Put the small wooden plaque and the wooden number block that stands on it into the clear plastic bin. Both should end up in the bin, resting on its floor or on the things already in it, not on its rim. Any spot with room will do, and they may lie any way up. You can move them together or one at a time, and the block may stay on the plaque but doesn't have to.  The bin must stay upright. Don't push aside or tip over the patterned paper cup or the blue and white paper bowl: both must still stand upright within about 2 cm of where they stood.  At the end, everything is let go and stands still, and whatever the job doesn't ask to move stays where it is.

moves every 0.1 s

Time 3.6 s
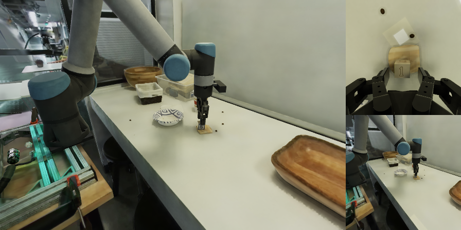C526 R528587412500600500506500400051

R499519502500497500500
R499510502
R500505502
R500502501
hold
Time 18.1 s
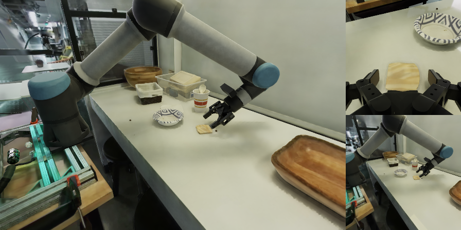C526 R533589413422561489485499599085

R492523499
R496516499
R498510500
R499506500
R499503500
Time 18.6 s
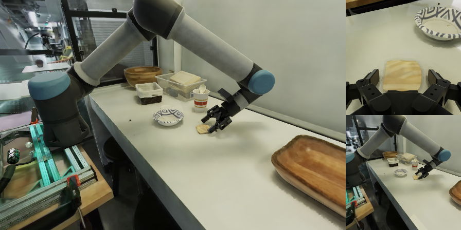C526 R532594413422561489486500599085

hold
hold
hold
hold
hold
R500499500500501500460
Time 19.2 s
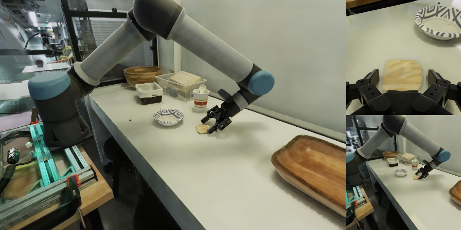C526 R532594413422561489486500599085

R500499500500501500460
R501500500500500500460
hold
R501500500500500500460
R501499500500500500460
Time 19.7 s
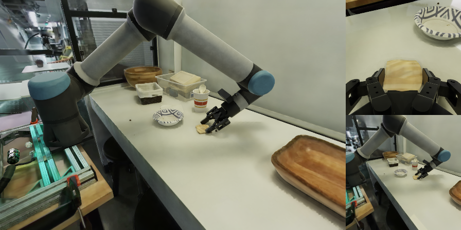C526 R532594413422561489486500599065

R501499500500500500460
R501499500500500499460
hold
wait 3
R500488500
R500477500
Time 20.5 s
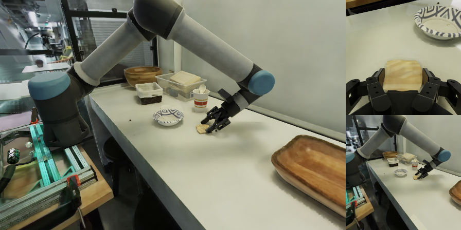C526 R532594413422562489486500599065

R499454503501497499490
R498434507503493498490
R497415513506488497490
R496402518509483496490
R492400532512478494490
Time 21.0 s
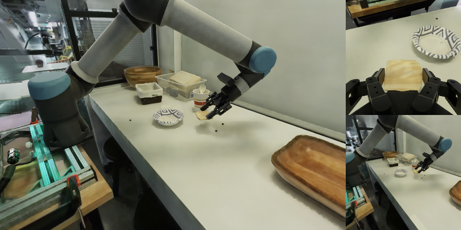C526 R531578414423563487480497598065

R488401545513474493490
R483413562515470492490
R479423576516468492490
R475437587518465491490
R473448595519464491490
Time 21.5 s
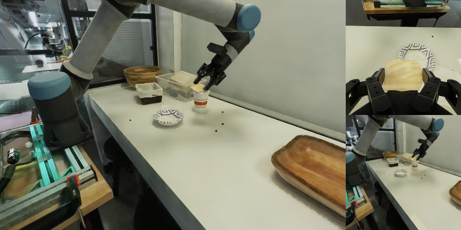C526 R526551434435572475450484585065

R471458601520462490490
R470466604520461490490
R470472607521460490490
R469477608521459490490
R469482609522458490490
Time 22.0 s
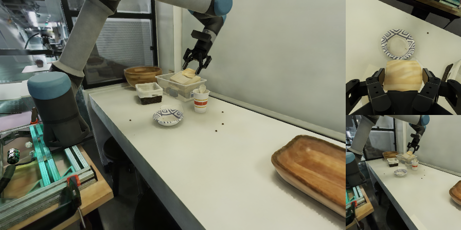C526 R518542465454583469419475553065

R469484610522458490490
R469487611522458490490
R468489611522459489490
R468491611521460490490
R468493612521461490490
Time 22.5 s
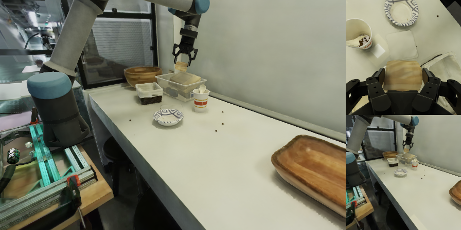C526 R509539497476593474403477509065

R468494612520462490490
R468497612520463491490
R468499612518465491490
R468500612517467492490
R468506611516469493490
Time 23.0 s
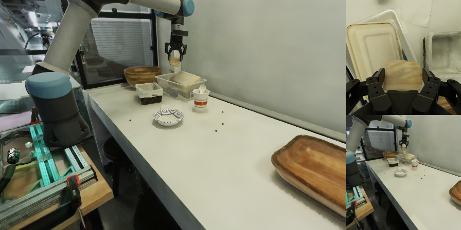C526 R500538531492599487406489469065

R468511611515472493490
R470525600512476494490
R473536590510481495490
R478540569507487497490
R484540551504492498490
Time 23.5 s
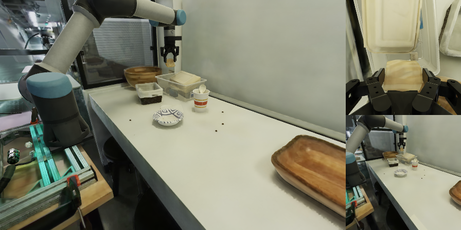C526 R492544557499600498414499449065

R489530532502495499490
R493519519
R496511510
R497505505
R498503503
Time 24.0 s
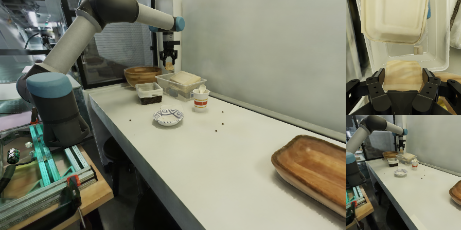C526 R490552565500600500416500445065

R498501502
R498501501
hold
hold
hold
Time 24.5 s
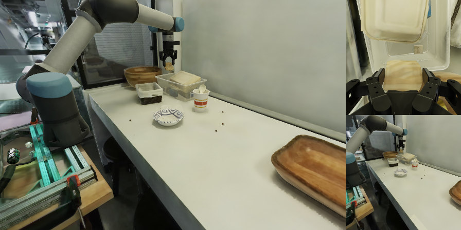C526 R489552565500600500417500445065

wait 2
R502511497
R503522496499498500490
R505536494499497499490
R506547492499496499490
R507549491499497499490
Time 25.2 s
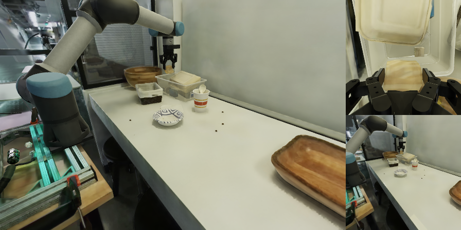C526 R490559564501600499418500443065

R507547491
R507544491
R507541492
R507540492
R507539493
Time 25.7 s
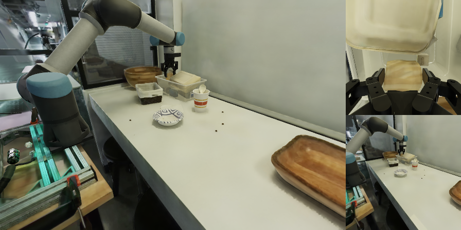C526 R491572562501600499419501442065

R506539494
R505539494
R504538495
R504537496
R503528497500500500514
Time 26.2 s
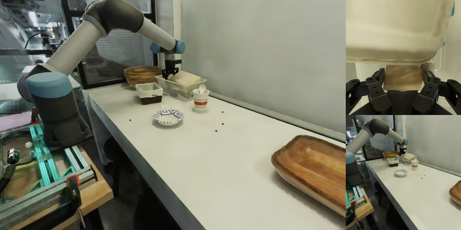C526 R492583561501600499419501442065

R503519498500500500510
R502512498500500500510
R502507498499500500510
R502504498499500500510
R502503498
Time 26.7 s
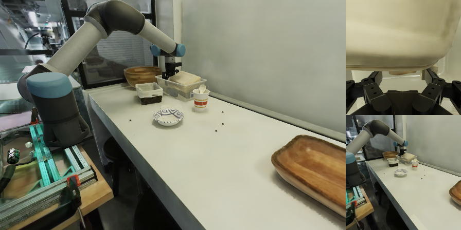C526 R493586561501600499419501441075

R502501499
hold
hold
hold
hold
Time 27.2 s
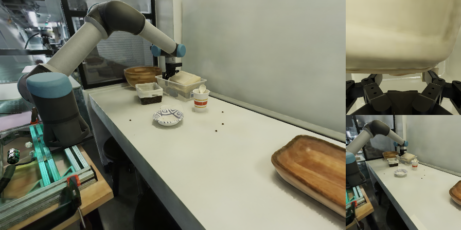C526 R493587560501600498419500441075

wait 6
R498490502
R497479503
R495459505
R494440507
R493424509
R492413510
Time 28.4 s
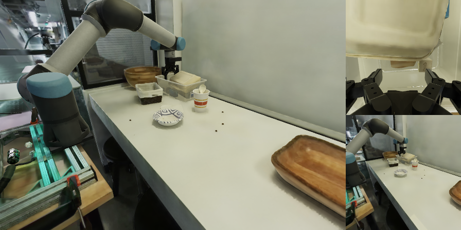C526 R492578561501600498419500441075

R492409510501500500507
R492409509501500500507
R493421507501500500510
R494434506501500500510
R495453504501500500506
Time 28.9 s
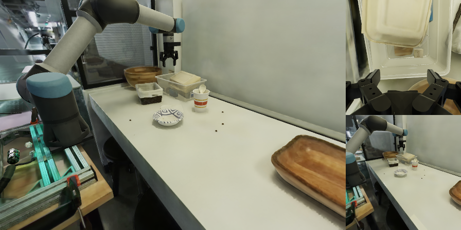C526 R491552564501600498419500441083

R496469503
R497481502
R498488502
R498491501
R498493501
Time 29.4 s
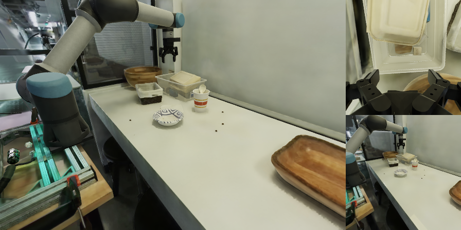C526 R490547564501600498419500441085

R499496501
R499498500
hold
hold
R500502500
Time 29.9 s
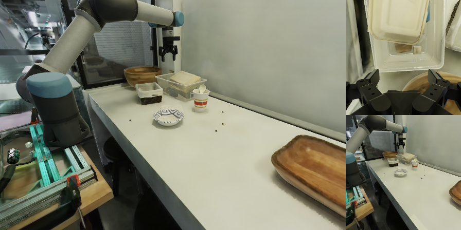C526 R490545565501600499419500441085

R500503500
R500503500
R500503500
R500503499
R500503499
R500503499
R500502500
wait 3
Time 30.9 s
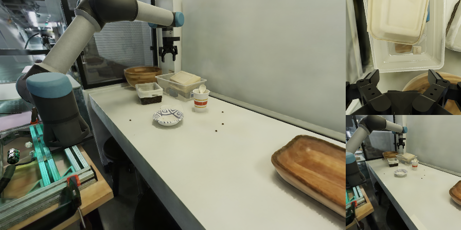C526 R490546565501600499419500441085

hold
hold
hold
hold
hold
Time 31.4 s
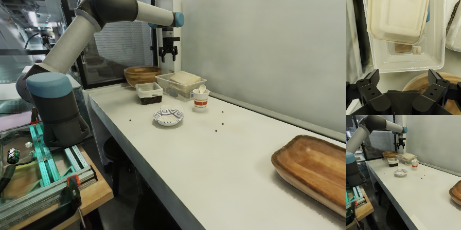C526 R490546565501600499419500441085

hold
hold
hold
hold
hold
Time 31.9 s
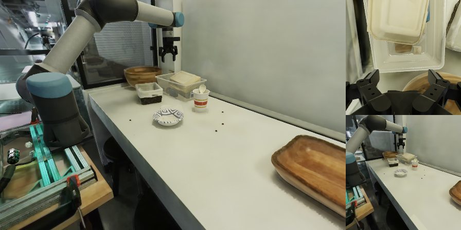C526 R490546565501600499419500441085

done
